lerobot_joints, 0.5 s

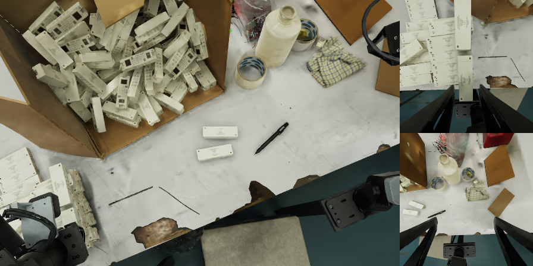R joints -13 76 98 -84 -5 -11, 269 -357 304, 47 -2 -88, -2 -100 1, 98. L joints 21 55 54 -72 7 20, 177 355 154, 31 -1 -95, 0 -100 1, 45. Camera 100 106 754, 29 -12 -95, -37 -93 0
{"right_j1.pos": -13.1, "right_j2.pos": 76.2, "right_j3.pos": 98.3, "right_j4.pos": -84.4, "right_j5.pos": -5.0, "right_j6.pos": -10.7, "right_grip.pos": 100, "left_j1.pos": 20.8, "left_j2.pos": 54.6, "left_j3.pos": 53.5, "left_j4.pos": -72.5, "left_j5.pos": 6.9, "left_j6.pos": 19.8, "left_grip.pos": 46}

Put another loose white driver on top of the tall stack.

{"right_j1.pos": -13.1, "right_j2.pos": 76.2, "right_j3.pos": 98.3, "right_j4.pos": -84.4, "right_j5.pos": -5.0, "right_j6.pos": -10.7, "right_grip.pos": 100, "left_j1.pos": 9.6, "left_j2.pos": 57.3, "left_j3.pos": 61.6, "left_j4.pos": -77.3, "left_j5.pos": 8.8, "left_j6.pos": 25.6, "left_grip.pos": 46}
